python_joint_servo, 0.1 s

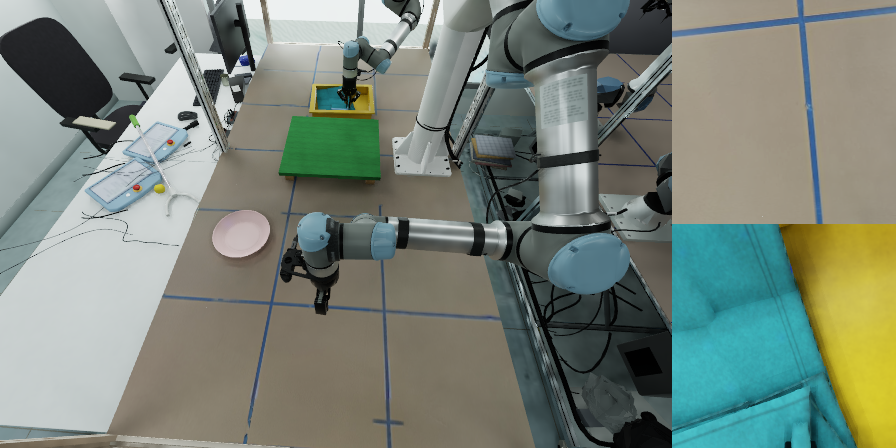R joints 34 -87 108 -72 112 166, 365 -368 39, 0 -1 -100, -98 19 0, 12. L joints -89 -79 -102 -86 -134 7, 401 834 224, -5 4 -100, -12 -99 -3, 88. Camera 367 1124 995, 2 -57 -82, -100 -5 1
right.servo_j([0.585, -1.517, 1.890, -1.262, 1.955, 2.889])
right.gripper.move(0.012)
left.servo_j([-1.550, -1.377, -1.785, -1.493, -2.340, 0.125])
left.gripper.move(0.088)

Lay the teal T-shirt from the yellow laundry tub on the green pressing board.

right.servo_j([0.589, -1.518, 1.901, -1.273, 1.958, 2.883])
right.gripper.move(0.000)
left.servo_j([-1.549, -1.374, -1.797, -1.495, -2.342, 0.126])
